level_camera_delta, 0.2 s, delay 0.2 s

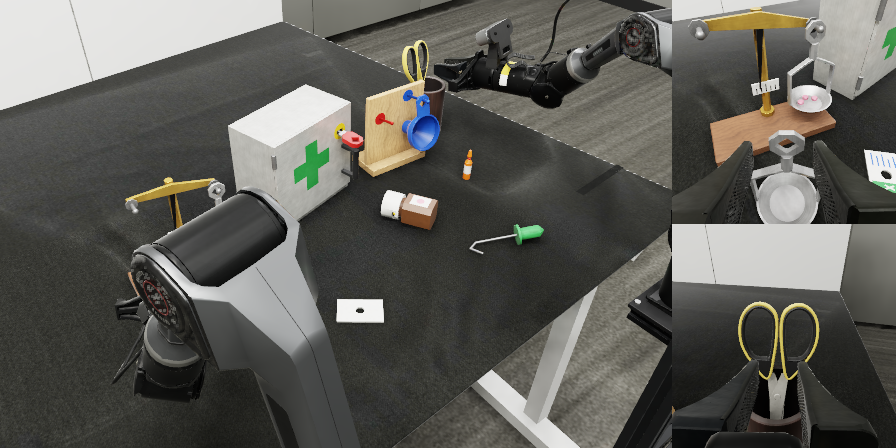R 215 525 1127, -74 14 66, 67 0 75, 28. L -198 569 576, -14 34 93, 99 1 15, 42. Camera 685, 0 64 77, 100 1 0

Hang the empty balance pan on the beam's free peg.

R500500500500500500501 L498506512499499501501
